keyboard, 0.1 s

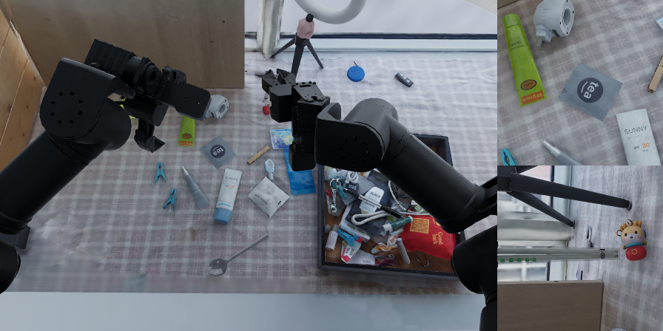R 70 657 526, -14 53 84, -99 -1 -16, 12. L -153 664 418, 6 95 32, -37 32 -87, 108. Camera 863, 1 91 42, 100 -2 0

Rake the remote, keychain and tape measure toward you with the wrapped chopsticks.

R> r5 x12
